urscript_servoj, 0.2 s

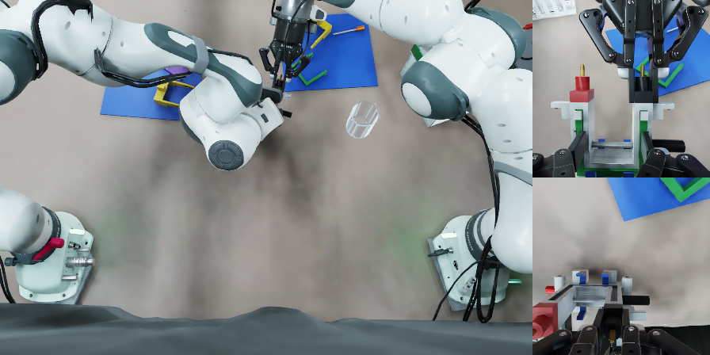R joints 42 53 -7 -70 40 86 37, 395 -35 110, -73 18 -66, -24 -97 1, 21. L joints -18 33 -48 -127 104 130 -128, 349 11 95, 67 -19 -72, -27 -96 0, 62. Camera -172 1 1146, 29 0 -96, 1 -100 1
servoj([0.7267, 0.9238, -0.1284, -1.2180, 0.6915, 1.4931, 0.6505]) # right
rq_move(195) # right
servoj([-0.3117, 0.5693, -0.8461, -2.2101, 1.8214, 2.2677, -2.2357]) # left
rq_move(77) # left

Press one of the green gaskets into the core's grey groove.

servoj([0.7278, 0.9223, -0.1284, -1.2219, 0.6931, 1.4943, 0.6490]) # right
rq_move(255) # right
servoj([-0.2917, 0.5044, -0.8809, -2.2598, 1.7835, 2.2773, -2.2331]) # left
rq_move(76) # left
